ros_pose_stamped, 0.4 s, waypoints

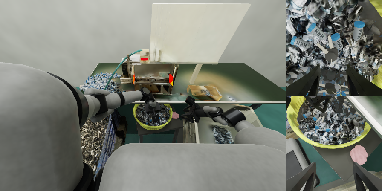R 419 -197 55, 37 59 -72, 84 -54 -1, 56. L 485 3 -41, 8 4 -100, -18 98 2, 40. Base. Camera 64 58 588, 69 1 -72, 1 -100 0
right_pose: {position: {x: 0.4187, y: -0.1971, z: 0.0555}, orientation: {x: -0.812, y: -0.445, z: -0.329, w: 0.184}}
right_gripper: {position: 0.0558}
left_pose: {position: {x: 0.4848, y: 0.0033, z: -0.0410}, orientation: {x: -0.088, y: 0.995, z: 0.015, w: 0.041}}
left_gripper: {position: 0.0396}
base: {forward: 0.0000, left: 0.0000, turn_left: 0.000}

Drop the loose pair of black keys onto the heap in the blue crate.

right_pose: {position: {x: 0.4186, y: -0.1969, z: 0.0556}, orientation: {x: -0.812, y: -0.445, z: -0.329, w: 0.184}}
right_gripper: {position: 0.0556}
left_pose: {position: {x: 0.4899, y: 0.0007, z: -0.0836}, orientation: {x: -0.086, y: 0.995, z: 0.013, w: 0.043}}
left_gripper: {position: 0.0389}
